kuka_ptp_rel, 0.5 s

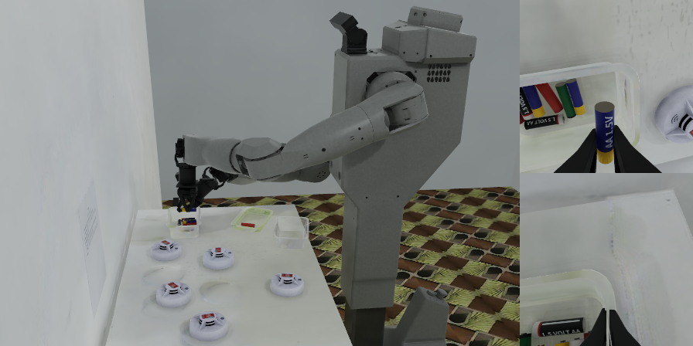R joints -13 -22 25 96 -58 -40 -45, 667 -176 48, 74 -3 -68, -12 -99 -9, 2. L joints 72 13 -89 -70 -23 -37 87, 634 -56 100, 2 16 -99, 9 98 16, 13. Torso joints -170. Base. Camera 574 1752 884, -10 -93 -34, -99 10 0

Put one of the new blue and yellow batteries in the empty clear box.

R: GRIP(0.0)
L: PTP_REL {A1 1.49, A2 7.26, A3 -4.35, A4 -13.89, A5 2.35, A6 6.94, A7 -1.02}
L: GRIP(6.2)
